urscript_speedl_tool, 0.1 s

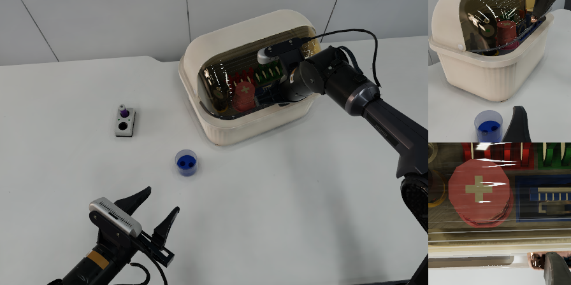R 151 700 460, -15 92 37, 92 -1 39, 17. L -100 654 193, 55 26 79, 82 1 -57, 58. Camera 896, 0 90 44, 100 0 0

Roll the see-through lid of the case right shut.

speedl(in_tool([-0.028, 0.000, 0.012, 0.00, -0.04, -0.06]), a=5) # right
rq_move(213) # right
speedl(in_tool([0.000, 0.000, 0.000, 0.00, 0.00, 0.00]), a=5) # left
rq_move(103) # left
